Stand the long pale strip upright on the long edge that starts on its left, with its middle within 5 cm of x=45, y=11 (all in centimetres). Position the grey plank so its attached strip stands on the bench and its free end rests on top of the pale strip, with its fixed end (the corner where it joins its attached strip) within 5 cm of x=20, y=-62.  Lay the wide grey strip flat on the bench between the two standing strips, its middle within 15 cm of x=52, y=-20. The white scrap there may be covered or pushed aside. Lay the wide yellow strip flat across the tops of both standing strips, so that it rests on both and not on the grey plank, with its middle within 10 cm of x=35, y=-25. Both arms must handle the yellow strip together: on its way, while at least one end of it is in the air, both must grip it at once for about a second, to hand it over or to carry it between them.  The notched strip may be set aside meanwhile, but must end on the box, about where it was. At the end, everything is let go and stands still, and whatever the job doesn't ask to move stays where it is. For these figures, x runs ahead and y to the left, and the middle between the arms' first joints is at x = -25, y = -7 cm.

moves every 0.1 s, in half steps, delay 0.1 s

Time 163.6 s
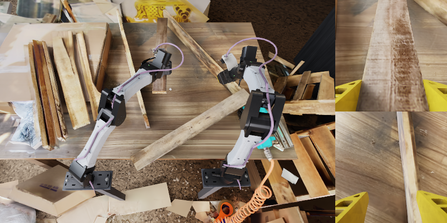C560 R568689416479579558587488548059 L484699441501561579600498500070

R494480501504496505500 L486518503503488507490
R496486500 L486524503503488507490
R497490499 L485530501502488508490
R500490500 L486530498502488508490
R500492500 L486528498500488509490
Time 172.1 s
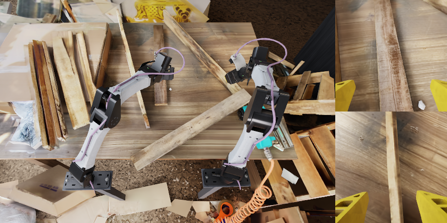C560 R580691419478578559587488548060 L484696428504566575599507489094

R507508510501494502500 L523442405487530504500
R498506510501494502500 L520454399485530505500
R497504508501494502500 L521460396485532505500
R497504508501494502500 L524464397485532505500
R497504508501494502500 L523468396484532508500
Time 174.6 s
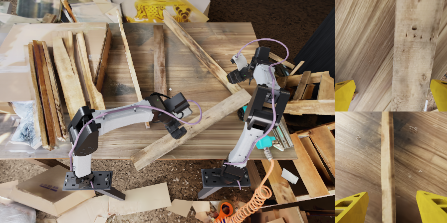C560 R581693421475577559586489550060 L503699348526595520555503417094

L503488461496506495500
L499486467496506495500
L499482471497504495500
L500480473497504495500
L502480472498504496500
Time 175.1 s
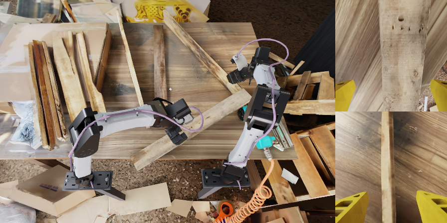C560 R581693421475577559586489550060 L504702343526595518552502415094

L501480470498504496500
L499480476
L496478482
L494476487
L494476487
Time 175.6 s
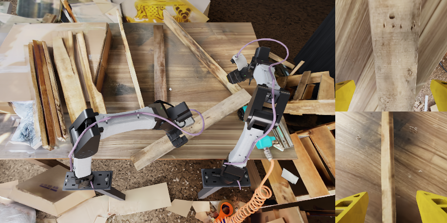C560 R581693421475577559586489550060 L505703341526595517550502414094

L495476489
L494476487
L497476488
L496484491
L494496492
L494504496
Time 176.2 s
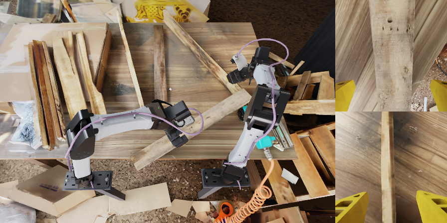C560 R581693421475577559586489550060 L505699340529594517550500414094

L495506498
L497504499
hold
hold
hold
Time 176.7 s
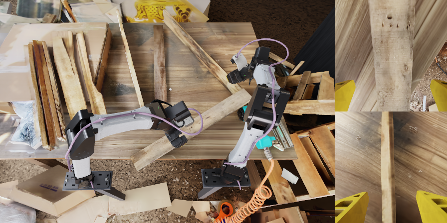C560 R581693421475577559586489550060 L504699340528595516551500414094

R500524500 L503526501
R501548497 L505550502
R501568497 L510568502
R500574496 L516570506
R502556504 L521556507
R503548505 L520550508
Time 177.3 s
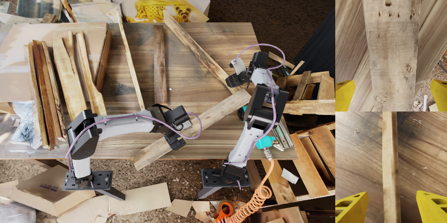C560 R581701419475578558586490551060 L503708339526595516550500414094

R503544505 L518542509
R501546502 L515540508
R500544500 L512538506
R499534498 L509538505
R499526498 L509536505
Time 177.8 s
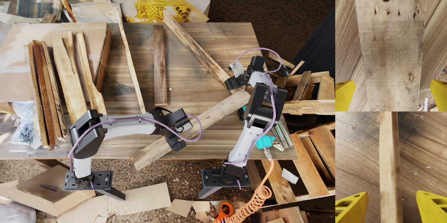C560 R581705420476577559586489550060 L504711339528595516551500414094

R499522498 L509538505
R498522496 L509540505
R497522495 L506540504
R497524495 L506534504
R498520496 L506526504
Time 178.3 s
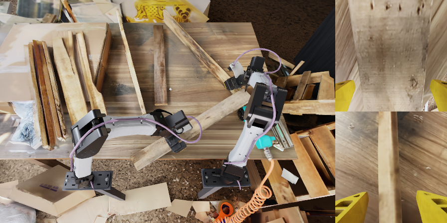C560 R581706420476577559586488550060 L504715339528595516551500414094

R499514498 L508522503
R500504500 L506520504
L506522504
L504522503
L504518503
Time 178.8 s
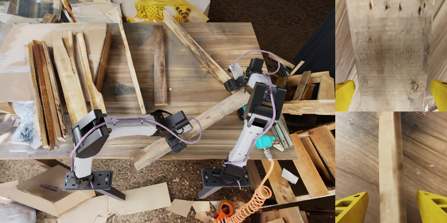C560 R581708420476577559586489550060 L505716339528595516551500414094

L503510501
hold
hold
hold
hold
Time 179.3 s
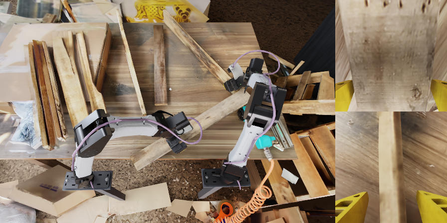C560 R581708420476577559586489550060 L505718340528595516550500414094

hold
R500498500500500500460 L500500500500500500460
R500498500500500500460 L498500501500500500460
R500498500500500500460 L498500501500500500460
R496500497499500503479 L499500498497502499460
R496500497499500503481 L499500498497502499460
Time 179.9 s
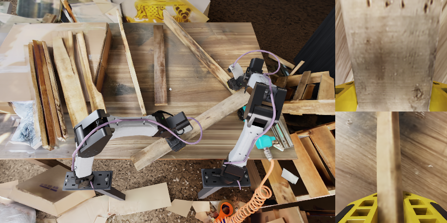C560 R582708420476577559585488550020 L505718340528595517551501414076

R496500497499500503481 L499500498497502499460
R496500497499500503481
R495490498 L499488498
R496478500 L500478500496500497490
R496470500 L500466500495502498490
R496462502 L500454500492502497490
R498448505498502505490 L501430502490502498490
R503434510499502507490 L503410505488502497490
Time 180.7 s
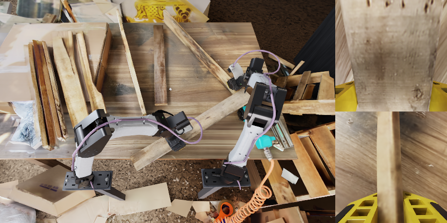C560 R582707420476578558585489551020 L505716340526595516551500414076

R503436510499502507490 L503410507489504496490
R501442511500502509490 L503422507491504495490
R498452510502500508490 L503434507493504495490
R498454510503500507490 L505440506494504492490
R498456510504500509490 L505444506494504492490
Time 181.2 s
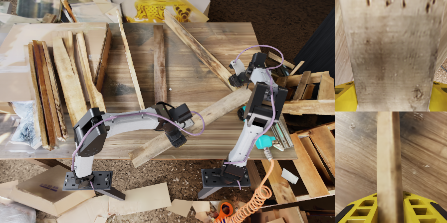C560 R582703421476580555586491551020 L504708340524597511551498414076

R501456511506500508490 L508448507496504491490
R501456511506500508490 L508446507496502491490
R502458513506500508490 L510450506496502491490
R502460513507500505490 L510456506496502491490
R502462513507500505490 L512462507497502490490
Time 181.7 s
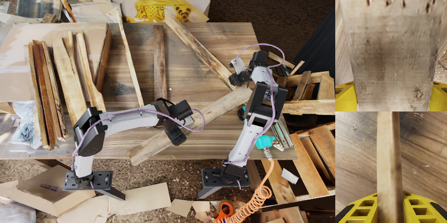C560 R582701421475580554586493550020 L504704341522597510550497414076

R502464513509500505490 L512466507497502490490
R502464513509500505490 L514468506499502489490
R503464512509500505490 L514468506499502489490
R503466512509500505490 L514472506499502489490
R502468513509500505490 L513478505499502489490
